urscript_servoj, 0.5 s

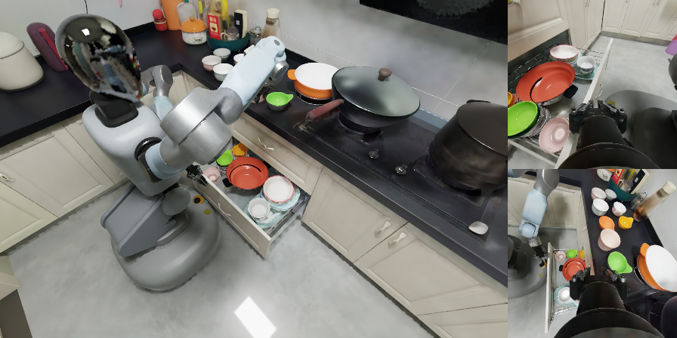R joints -66 -48 51 102 76 -20 -56, 468 -182 778, 34 40 -85, 94 -16 30, 34. L joints 160 60 -60 -123 -67 -6 -36, 199 -33 263, 19 -64 -74, -95 -31 3, 14. Camera -108 -725 1334, 43 43 -79, 72 -70 1
servoj([-1.1438, -0.8336, 0.8919, 1.7742, 1.3341, -0.3429, -0.9757]) # right
rq_move(172) # right
servoj([2.7893, 1.0443, -1.0436, -2.1503, -1.1771, -0.0967, -0.6360]) # left
rq_move(220) # left

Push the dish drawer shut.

servoj([2.7049, 1.0254, -1.0724, -2.0677, -1.2819, -0.1625, -0.5763]) # left
rq_move(216) # left
